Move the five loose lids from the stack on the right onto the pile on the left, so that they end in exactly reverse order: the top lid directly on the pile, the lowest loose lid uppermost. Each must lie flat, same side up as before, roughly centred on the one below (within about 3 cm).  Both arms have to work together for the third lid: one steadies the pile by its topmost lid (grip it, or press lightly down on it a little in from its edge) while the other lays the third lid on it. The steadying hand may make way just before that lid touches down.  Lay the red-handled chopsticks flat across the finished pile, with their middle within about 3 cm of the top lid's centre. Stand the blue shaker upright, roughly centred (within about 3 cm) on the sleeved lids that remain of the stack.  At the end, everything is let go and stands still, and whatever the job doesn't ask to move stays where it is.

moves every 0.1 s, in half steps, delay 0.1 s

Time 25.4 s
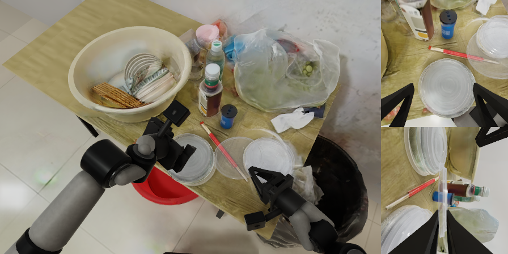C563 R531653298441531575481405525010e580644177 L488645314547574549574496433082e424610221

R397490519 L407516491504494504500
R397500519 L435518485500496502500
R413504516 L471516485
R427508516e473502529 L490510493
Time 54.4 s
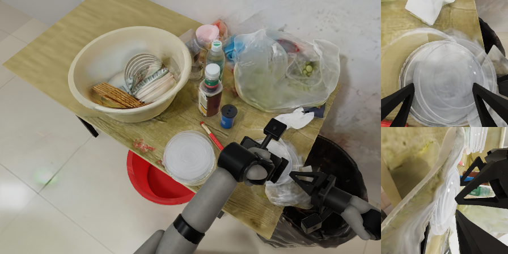C563 R566669298430538560471408525036e613620193 L552669311548581534575482437081e478632235

L508494494
L502496498
L500496500
L500496500
L500496500
L500496500
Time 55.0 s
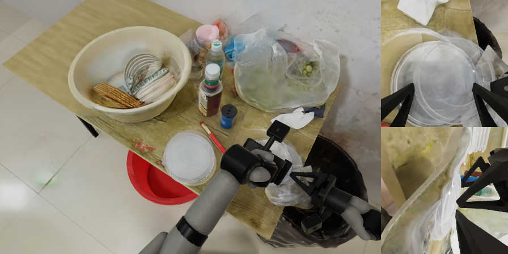C563 R566670298430539560470408525036e613620193 L554669310549580533575481436081e479633234

L500496500
L500496500
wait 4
R507496510500500500465 L494464506
R511496519500500500465 L489432511
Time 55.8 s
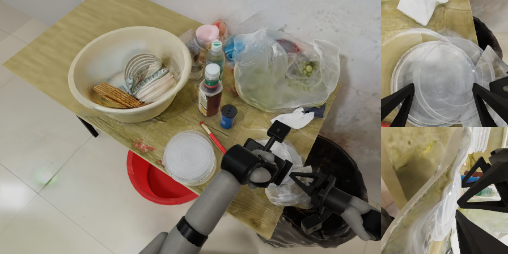C563 R566671298430539560470408525029e613621193 L553668309548581533575482436081e479633234

R509496516500500500479 L457412516504498498500
R503496510500500498485 L421412516508498498500
R498470502506500508486 L386446508508498502500
R494442500513500515487 L372474499508500504500
